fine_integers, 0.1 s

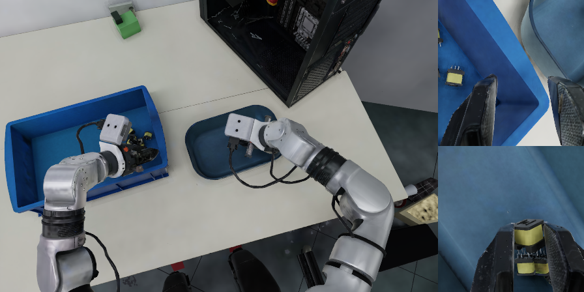R 386 -139 75, 42 35 -84, 85 -48 22, 15. L 388 84 126, 35 -62 -70, -54 -75 39, 33. Camera 118 -9 761, 35 -9 -93, -25 -97 0
38571,-13877,7466,-24870,-15579,-8656,1537,38778,8358,12627,24014,-5849,7042,3281

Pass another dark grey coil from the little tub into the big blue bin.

36831,-8249,10958,-20210,-19013,-11859,0,36225,3908,14062,20623,-4889,6171,3328
